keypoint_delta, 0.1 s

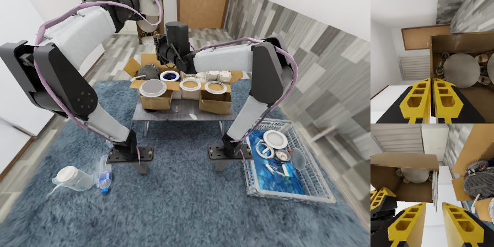R -123 222 611, -57 6 82, 2 100 -6, 29. L -164 82 671, 19 -2 98, -4 100 2, 3. Camera 799, 1 79 61, 100 -2 0

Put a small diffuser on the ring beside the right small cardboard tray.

R499502501500507499500498499 L500500500500495500500504500
